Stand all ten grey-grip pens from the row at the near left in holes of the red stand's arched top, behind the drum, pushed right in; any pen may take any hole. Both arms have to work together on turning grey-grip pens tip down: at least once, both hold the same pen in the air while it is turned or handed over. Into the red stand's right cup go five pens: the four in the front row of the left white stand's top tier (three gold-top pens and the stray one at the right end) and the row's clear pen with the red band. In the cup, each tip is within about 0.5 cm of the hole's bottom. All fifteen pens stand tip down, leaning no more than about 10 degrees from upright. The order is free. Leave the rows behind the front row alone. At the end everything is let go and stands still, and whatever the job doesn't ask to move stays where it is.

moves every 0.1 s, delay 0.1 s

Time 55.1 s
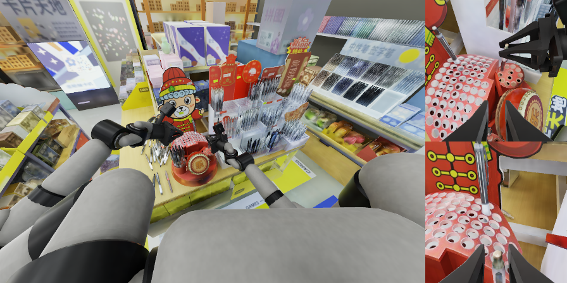C544 R495620380435520574575500566019e568604268 L469595357559556558570500429014e414574248

R508450495500504500500
R508442498500507500500
R506440501500508500500
R512442508500509500500
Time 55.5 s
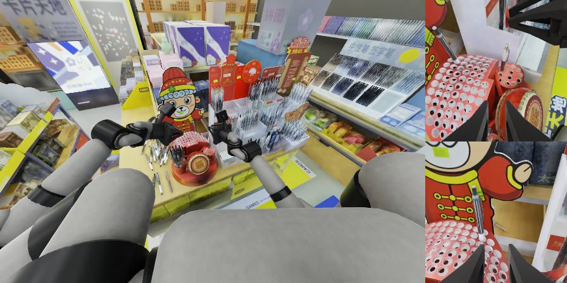C544 R498601379441521578579500561019e570603269 L469595357559556558570500429014e414574248

R517443514500509501500
R524457520500509501500
R526470522501508501500
R525478521500506500500
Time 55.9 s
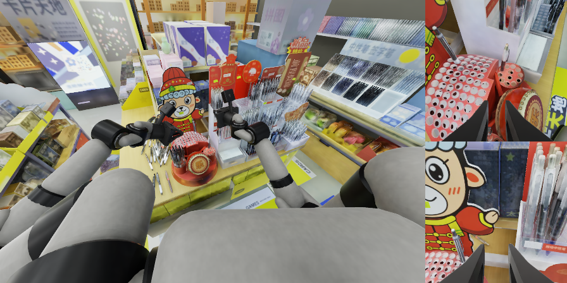C544 R505582385449520584586500552019e567600275 L469595357559556558570500429014e414574248

R517488514499504500500
R515489514500503500500
R514487515500503501500
R517487517500504500500e494494510
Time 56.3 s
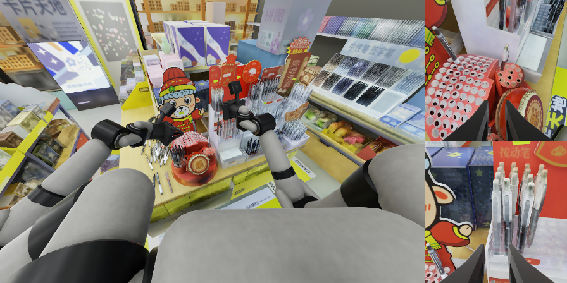C544 R513578391455521587589500546019e567598279 L469595357559556558570500429014e414574248

R510488512
R508492510500501500500
R506495507
R500496506
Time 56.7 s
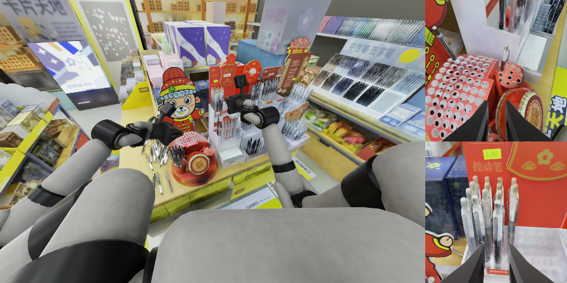C544 R518574396458521588590500543019e566597282 L469595357559556558570500429014e414574248

R497496507
R497496508
R498495508
R499495508
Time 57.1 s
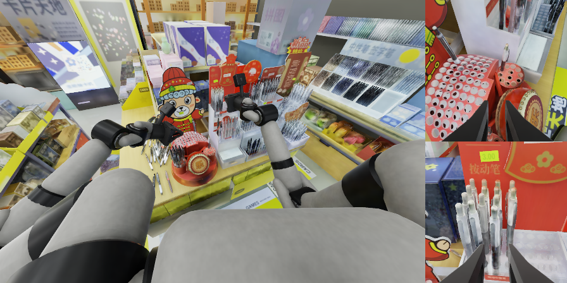C544 R517574399457522588590501543019e565595284 L469595357559556558570500429014e414574248

R499494509501501500500
R499494507
R500493504
R501494502
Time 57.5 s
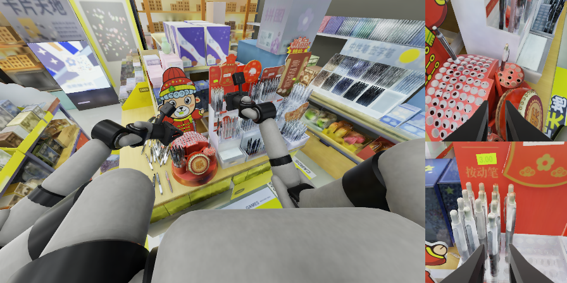C544 R516574401458522588590501543019e564594286 L469595357559556558570500429014e414574248

R501496501
R501496501
R501496501
R501497501
R501497501
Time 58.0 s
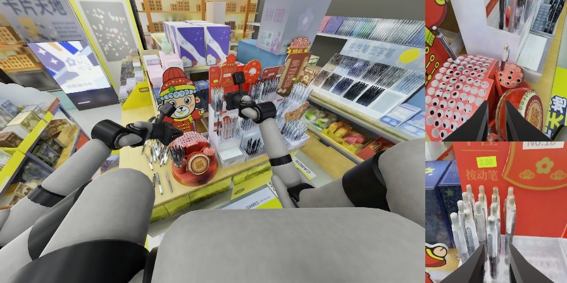C544 R516574401458522588590500543019e564594286 L469595357559556558570500429014e414574248

R500498501
hold
hold
hold
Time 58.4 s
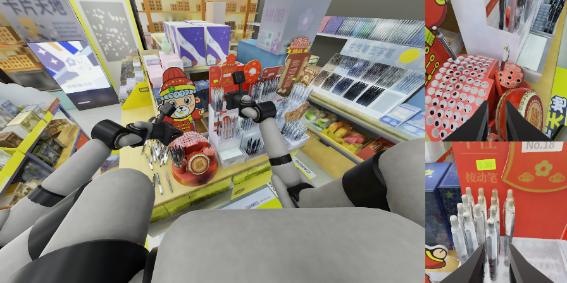C544 R516573401458521588590500543019e564594287 L469595357559556558570500429014e414574248

hold
R496499504
R493498509
R490497511
R490495511
R490498511
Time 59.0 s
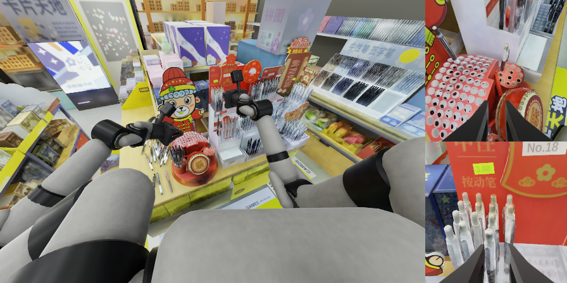C544 R515573405459521588591501542019e562592289 L469595357559556558570500429014e414574248

R491500511
R493500506
R496498501
R497498499501499501481
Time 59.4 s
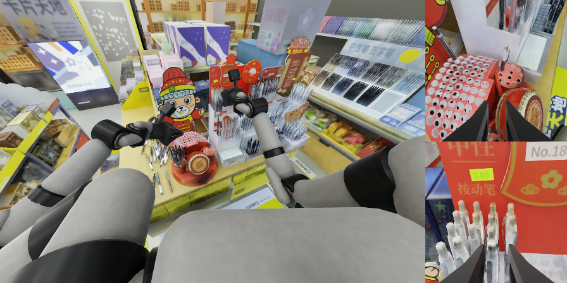C544 R513574409459522589591501542019e560590291 L469595357559556558570500429014e414574248

R497499499501499501481
R497500499500499500492
R497498499500499500492
R497500498500499500492
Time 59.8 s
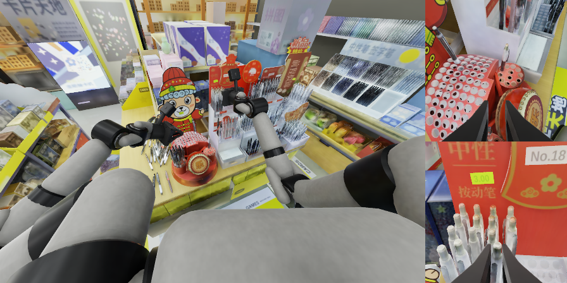C544 R513573409459520589591501542009e560590291 L469595357559556558570500429014e414574248

R497490498
R498480499
R499460500
R499444500
R502452486
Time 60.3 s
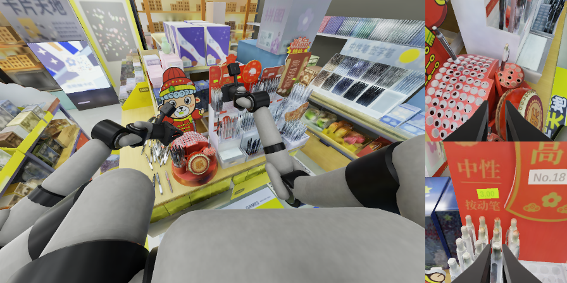C544 R512565408458522588590500543009e560588293 L469595357559556558570500429014e414574248

R503471472
R506492467
R498508468497499499492
R489508468498496500492
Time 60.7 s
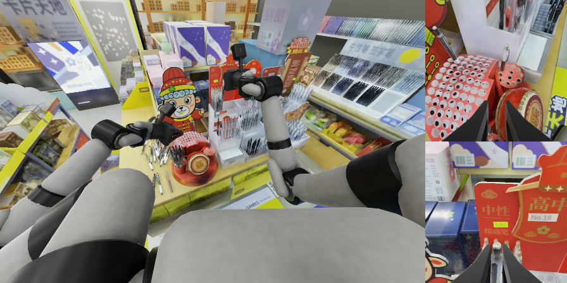C544 R512552398457519588590500544009e559588294 L469595357559556558570500429014e414574248

R483507467499494500492
R492506480499497499492
R488509484498496499492
R480510482498493499492e499506492
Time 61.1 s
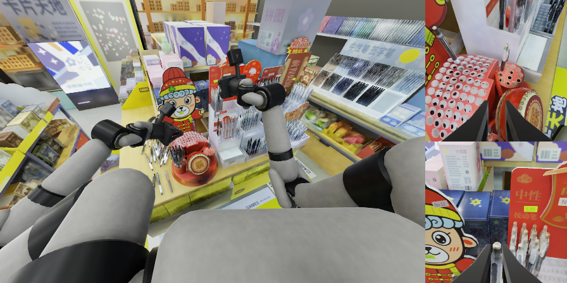C544 R507553388451519585586500550009e560592289 L469595357559556558570500429014e414574248

R471511476499490500492
R482509485499494500492
R486514488499495499492
R482520486500494500492
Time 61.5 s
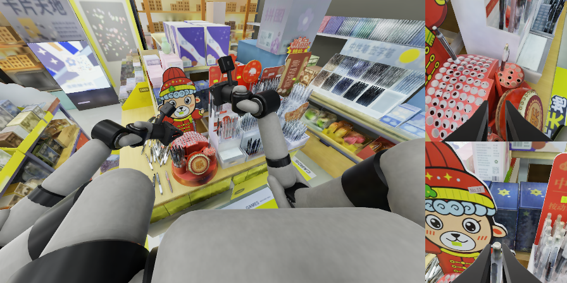C544 R498557381442520579581501559009e561594286 L469595357559556558570500429014e414574248

R477527482500492500492
R489520490499496499492
R497523497
R499530500500500500492
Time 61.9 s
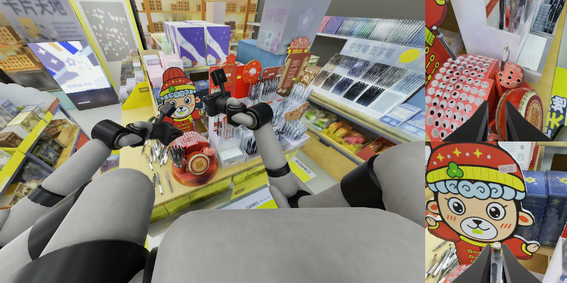C544 R492565375436520574576501565009e563597281 L469595357559556558570500429014e414574248

R497540499
R499533499e511503489
R500528499e511501491
R501530501
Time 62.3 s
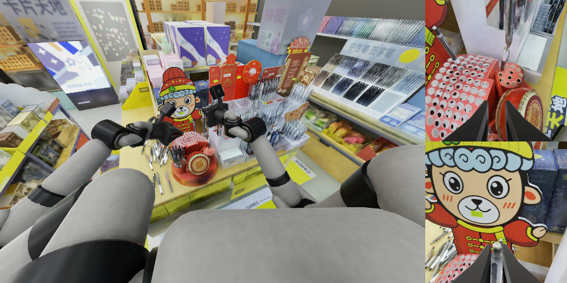C544 R490578375436520574575501566009e566600276 L469595357559556558570500429014e414574248

R501537502
R502533500
R501527499
R500523500
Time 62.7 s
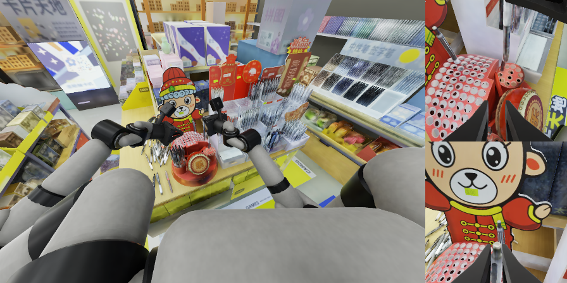C544 R491589376436520574576501565009e568601273 L469595357559556558570500429014e414574248

R500526501
R500524500
R500519499
R500509499
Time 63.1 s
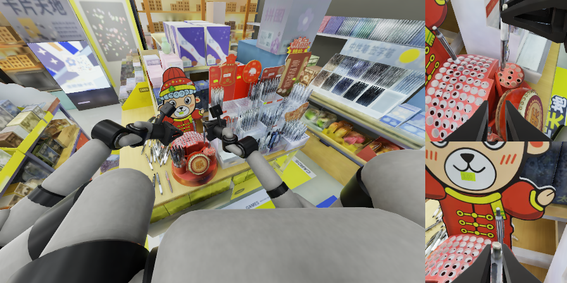C544 R490597376436519575576501565009e568602271 L469595357559556558570500429014e414574248

R500508499
R500508500
R500511499
R500510499
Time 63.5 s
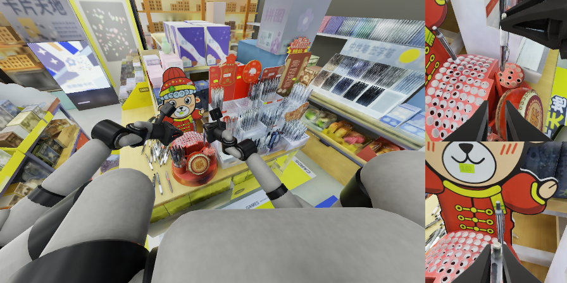C544 R490600377436519575576501565009e568602270 L469595357559556558570500429014e414574248

R500509499
R500509500
R500508500
R500505499
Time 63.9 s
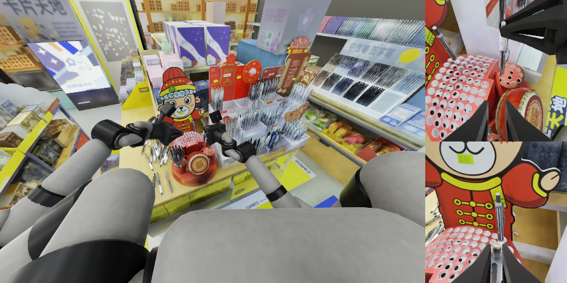C544 R490603377436519575576501565009e568603269 L469595357559556558570500429014e414574248

hold
hold
hold
R501503500501499499492
R501505500
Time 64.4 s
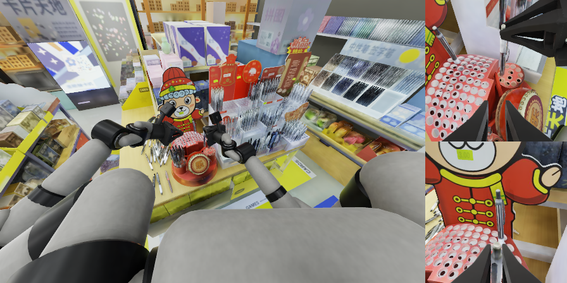C544 R490604377436519574576501565009e568603269 L469595357559556558570500429014e414574248

R502507500
R502506500
R502507500501500500492
R502507500
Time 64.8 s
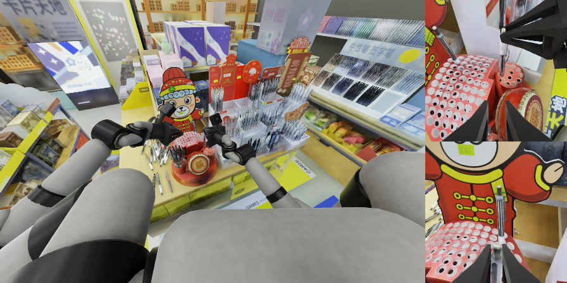C544 R490605376435519574575500566009e569603269 L469595357559556558570500429014e414574248

R502508500
R502507500
R502507501
R502507501
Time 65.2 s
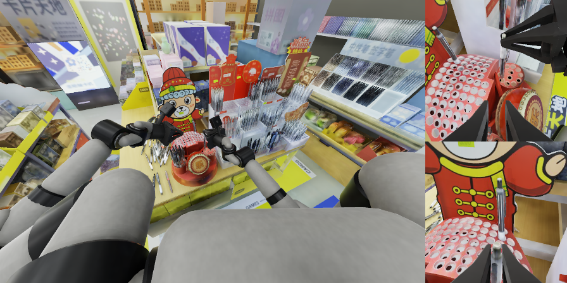C544 R490608376435518574575499566009e569603268 L469595357559556558570500429014e414574248

R502507501
R501507501
R501506501
R502506501
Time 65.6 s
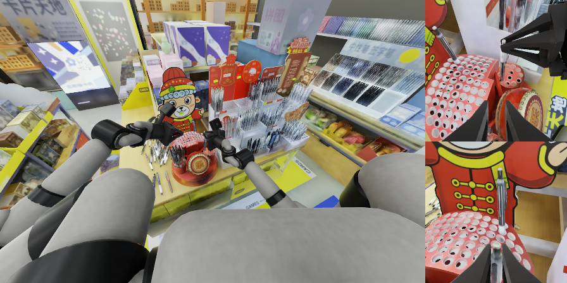C544 R491612376435519574575499566009e569604267 L469595357559556558570500429014e414574248

R502506501
R501506501
R501506501
R501506501
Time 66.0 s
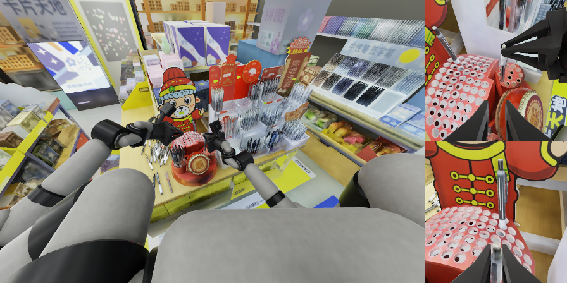C544 R490614376435519574575499566009e569604267 L469595357559556558570500429014e414574248

R501506501
R502507501
R502507501
R502506501
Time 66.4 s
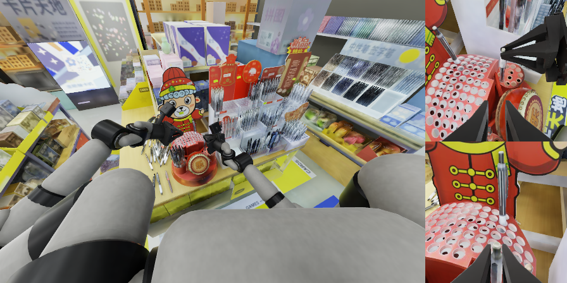C544 R490616376435519574575499566009e568604267 L469595357559556558570500429014e414574248

R502506501
R501506501
R502507501
R502507501
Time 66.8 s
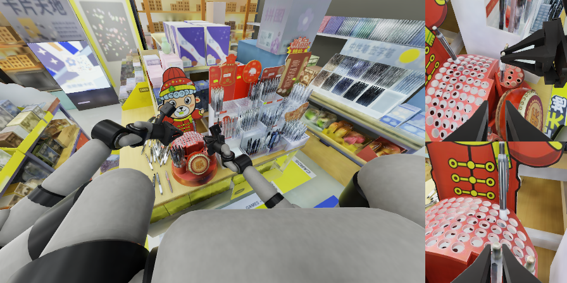C544 R490619376435519574575499566009e568604266 L469595357559556558570500429014e414574248

R502507502
R502506502
R502507502
R502510501
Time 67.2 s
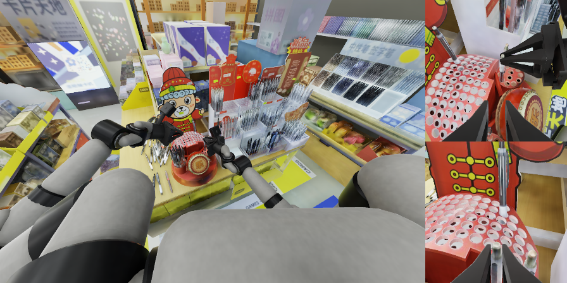C544 R490620376435518574575499566009e567604266 L469595357559556558570500429014e414574248

R500500500500500500492
R500500500
hold
R501503500
R502502501500500500514
R502502501500500500512
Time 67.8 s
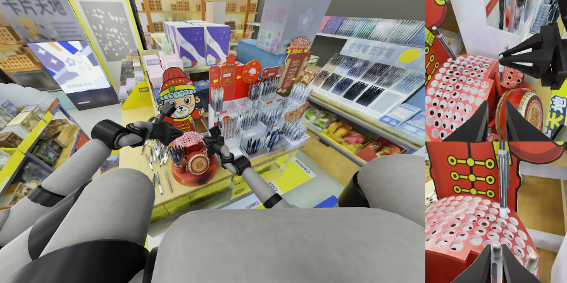C544 R490620376435517574575498566009e567604266 L469595357559556558570500429014e414574248

R501501500499500500510
R502498501
R502498502
R502499502
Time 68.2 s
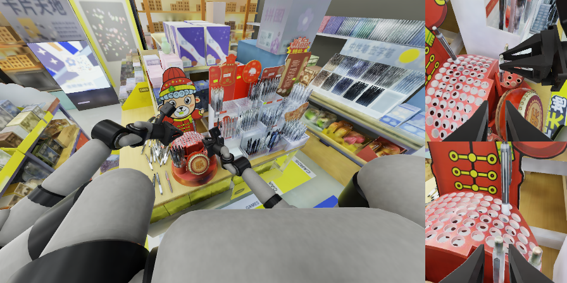C544 R490622376434517573574499567019e567604266 L469595357559556558570500429014e414574248

R503489499
R503479496
R504462496500502500500
R506453496499503500500
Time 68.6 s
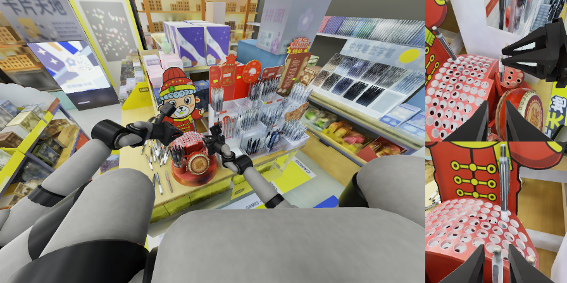C544 R491617375435518574575499566019e568604266 L469595357559556558570500429014e414574248

R503443501500506500500
R501441505499508500500
R504443513498509500500
R509441519499510501500
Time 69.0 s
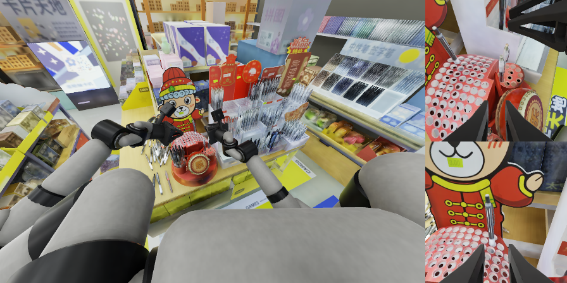C544 R494597377442521579581500559019e568603269 L469595357559556558570500429014e414574248

R521450528500510500500
R530459535501510500500
R526471532501508500500e484492518
R516483523500505500500e484494512
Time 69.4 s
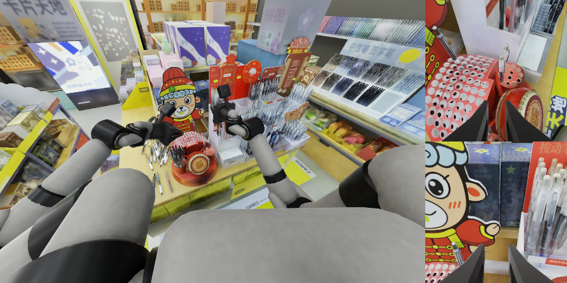C544 R503579388454520586588499548019e563599278 L469595357559556558570500429014e414574248

R508488516499502501500
R508493513499502501500
R508492511
R502493506
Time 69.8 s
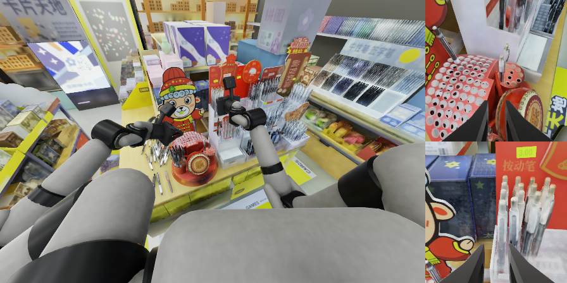C544 R507575395458521588590500543019e558598282 L469595357559556558570500429014e414574248

R499495506500500500500
R496497507
R496496508
R498495508
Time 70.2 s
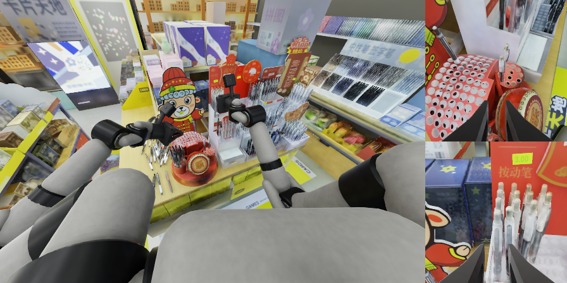C544 R507575397458522588590500543019e558596284 L469595357559556558570500429014e414574248

R498495508e492496504
R497494508e491496504
R497495505
R498497502
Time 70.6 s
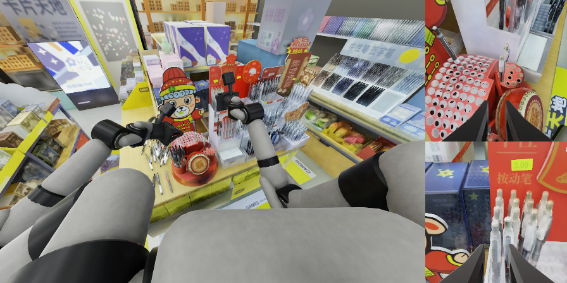C544 R506574400458522588590501543019e555595286 L469595357559556558570500429014e414574248

R500496501
R500496501
R500496501
R500497501
hold
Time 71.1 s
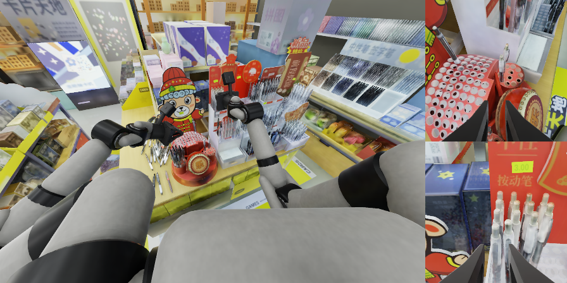C544 R506574400458521588590501543019e555595286 L469595357559556558570500429014e414574248

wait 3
R496497505
R493495510
R492496512
R494497512
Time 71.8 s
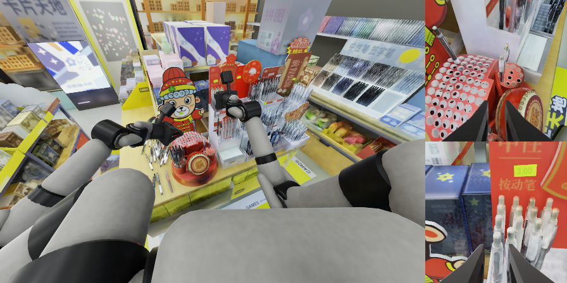C544 R505573403458521588590501543019e554594288 L469595357559556558570500429014e414574248

R497501507
R499501504
R500501502500501500481
R500501502500501500481
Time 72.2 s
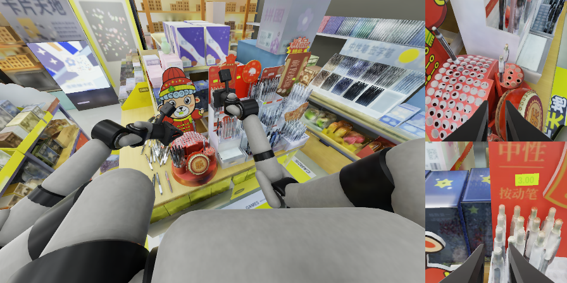C544 R504573405458521588590500543014e553592289 L469595357559556558570500429014e414574248

R497501500500500500492
R498500500500500500492
R498501500500500500492
R498491500
R498482500
R497463500
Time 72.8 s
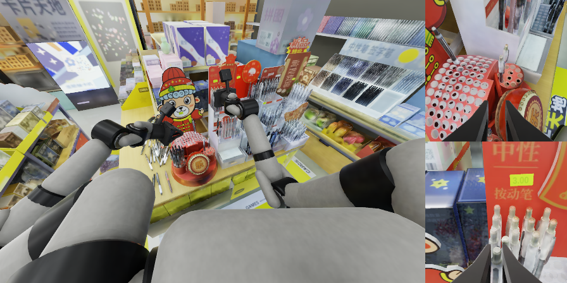C544 R504573405459522588591500542009e552591290 L469595357559556558570500429014e414574248

R497446500
R499440485503500502492
R501456468
R500490460499498500492
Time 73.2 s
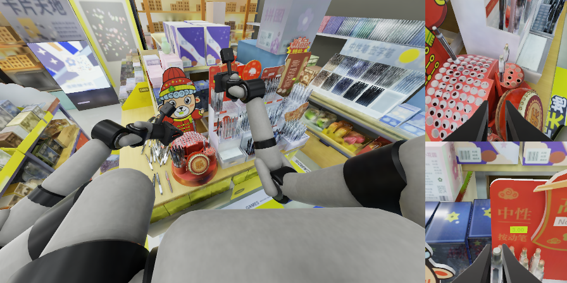C544 R504553402458518589591500542009e551587294 L469595357559556558570500429014e414574248

R498510461497495499492
R497515463497494499492
R492515464498490499492
R485517465499485499492
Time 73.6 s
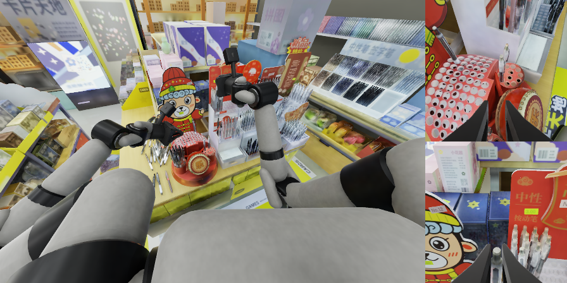C544 R504553388453519586588500548009e554592289 L469595357559556558570500429014e414574248

R488518473498487499492
R491526480498491499492
R490531483500492500492
R490537483499492500492
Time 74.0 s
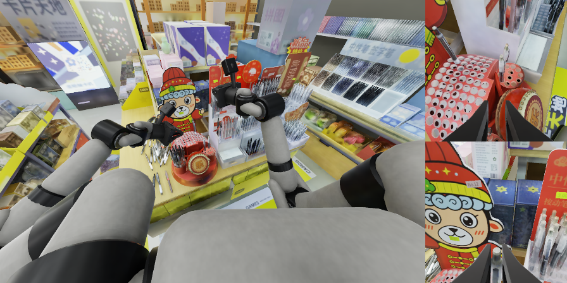C544 R501559379441519578580499560009e561597283 L469595357559556558570500429014e414574248

R494541489498495499492
R495539494499497500492
R496540497
R498544498
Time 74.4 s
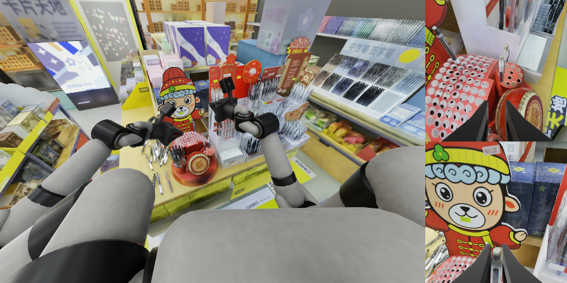C544 R499572376436518575576500565009e566601275 L469595357559556558570500429014e414574248

R497543497e511503485
R497540497e510502487
R499537498
R499532498
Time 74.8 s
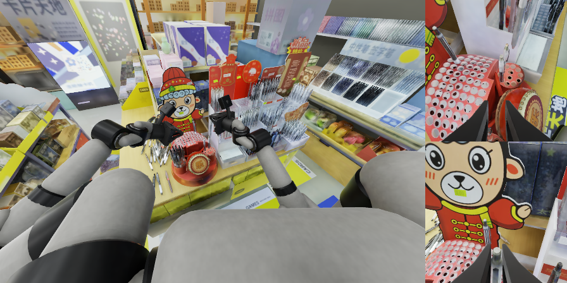C544 R498588376436519574575500566009e570603269 L469595357559556558570500429014e414574248

R498526497
R497520497
R496516497
R497510497
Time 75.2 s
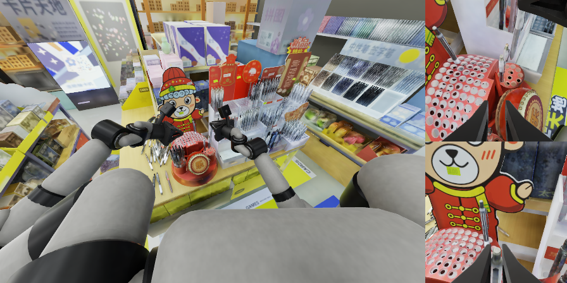C544 R499597377436519575576500565009e570604266 L469595357559556558570500429014e414574248

R497508497
R497508497
R497511497
R497511496
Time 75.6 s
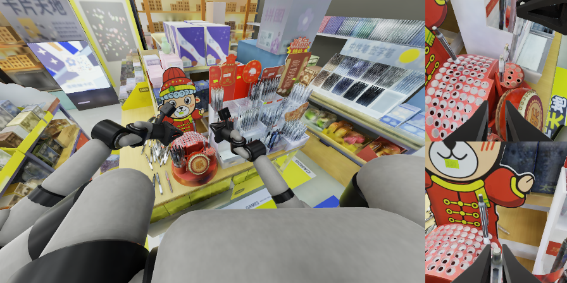C544 R499600377436519575576500565009e570604266 L469595357559556558570500429014e414574248

R497510496
R497510497
R497507497
R497503497
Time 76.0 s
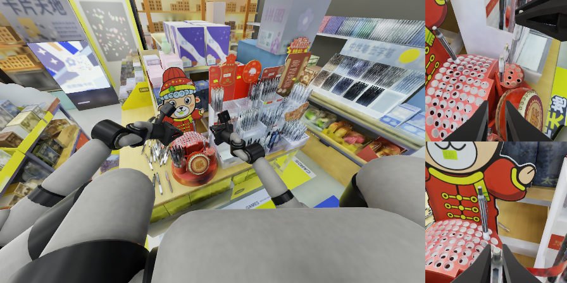C544 R499603377436519575576500565009e570604265 L469595357559556558570500429014e414574248

R497501497
R497501497
R497501497
R497501497
R497501497
R498500498
